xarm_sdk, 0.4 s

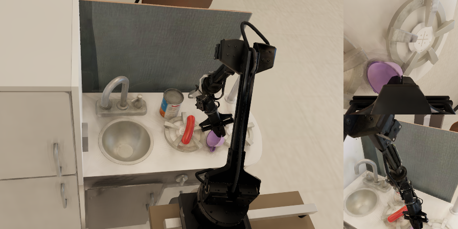R 270 -132 53, -28 -52 -81, -4 -84 55, 4. Camera -196 252 768, 58 -26 -77, -17 -97 20
arm.set_servo_cartesian([269.8, -132.0, 53.0, 145.9, 12.5, -10.9])
arm.set_gripper_position(67)

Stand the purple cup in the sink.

arm.set_servo_cartesian([273.5, -120.4, 93.9, 156.2, 7.4, -13.5])
arm.set_gripper_position(0)
